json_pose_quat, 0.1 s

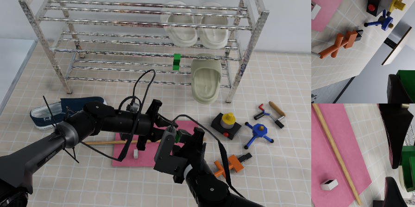R 295 -28 203, 81 24 -53, 58 -28 77, 41. L 340 -4 183, 20 -86 -48, 58 -29 76, 21. Camera 10 11 764, 58 5 -81, 8 -100 0
{"right": {"position": [0.295, -0.028, 0.203], "rotation": [0.197, 0.664, 0.568, 0.444], "gripper": 0.041}, "left": {"position": [0.340, -0.004, 0.183], "rotation": [0.506, 0.799, 0.317, -0.075], "gripper": 0.021}}

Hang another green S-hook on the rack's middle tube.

{"right": {"position": [0.298, -0.024, 0.207], "rotation": [0.190, 0.663, 0.566, 0.452], "gripper": 0.040}, "left": {"rotation": [0.507, 0.798, 0.317, -0.076], "gripper": 0.000}}
